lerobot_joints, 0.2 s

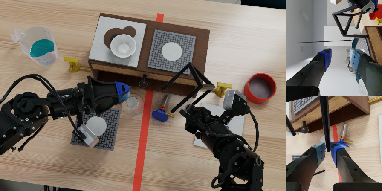R joints -10 13 1 101 55 -8 -49, 298 -104 142, 63 46 -63, -11 -74 -66, 7. L joints -21 -48 53 81 41 27 -42, 287 38 231, 34 -94 0, 1 1 -100, 27. Camera 66 -31 899, 31 5 -95, 16 -99 0
{"right_j1.pos": -9.7, "right_j2.pos": 13.2, "right_j3.pos": 0.6, "right_j4.pos": 101.5, "right_j5.pos": 55.3, "right_j6.pos": -7.8, "right_j7.pos": -48.8, "right_grip.pos": 8, "left_j1.pos": -20.8, "left_j2.pos": -47.8, "left_j3.pos": 52.7, "left_j4.pos": 80.8, "left_j5.pos": 40.9, "left_j6.pos": 27.2, "left_j7.pos": -41.9, "left_grip.pos": 29}

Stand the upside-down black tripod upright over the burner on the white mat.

{"right_j1.pos": -16.5, "right_j2.pos": 14.8, "right_j3.pos": 1.5, "right_j4.pos": 103.6, "right_j5.pos": 46.6, "right_j6.pos": -2.7, "right_j7.pos": -36.8, "right_grip.pos": 0, "left_j1.pos": -20.8, "left_j2.pos": -47.8, "left_j3.pos": 52.7, "left_j4.pos": 80.8, "left_j5.pos": 40.9, "left_j6.pos": 27.2, "left_j7.pos": -41.9, "left_grip.pos": 30}
